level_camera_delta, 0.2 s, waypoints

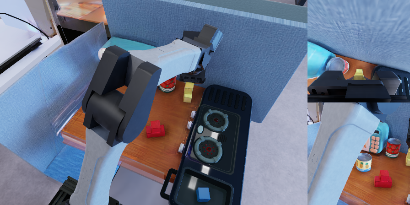R 130 508 496, 10 75 65, 99 0 -15, 26. Camera 592, 0 79 62, 100 0 0

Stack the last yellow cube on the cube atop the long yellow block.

R502505502499501501489
